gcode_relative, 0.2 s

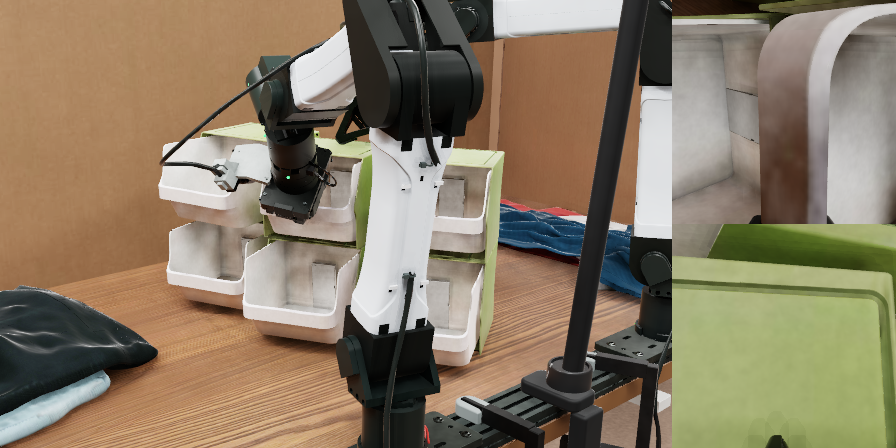R 395 -19 268, 63 37 -68, 51 -86 0, 0. L 345 99 181, 50 -47 -73, 34 -66 66, 16. Camera -562 789 489, 74 -61 -27, -64 -77 0

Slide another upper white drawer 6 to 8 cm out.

T2 G91 G1 X-11.5 Y20.4 Z0.0 A0.0 B0.0 C0.0 S11.8
